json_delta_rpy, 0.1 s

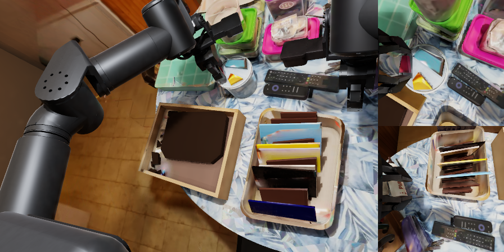R 422 -194 161, -23 2 -97, 97 -9 -23, 32. L 568 161 124, 0 0 -100, -94 -33 0, 48. Camera 156 -173 743, 29 53 -79, 16 -85 -51

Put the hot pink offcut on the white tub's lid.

{"right": {"grip": 0.31}, "left": {"position": {"x": -0.7, "y": 0.2, "z": 6.8}, "grip": 0.47}}
